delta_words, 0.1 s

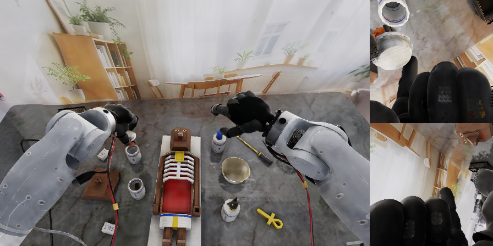R 102 457 405, -57 80 19, 32 43 -84, 38, tips -21 -127 217, -6 -166 202, -6 -114 116, 1 -118 100, 4 -112 83. L -188 554 428, 19 98 -9, -4 10 99, 40, tips -22 140 199, -12 186 191, -14 134 98, -5 130 90, 3 129 80. Camera 714, 0 75 66, 100 0 0

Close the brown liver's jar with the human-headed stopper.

R left 20 up 2 near 11 tipnear 1 ccw 2 tipleft 3 open 2t501500500i500500500m500500500 L right 2 near 4 tipnear 2 tipright 3 close 19t500500500i500500500m500500500l500500500
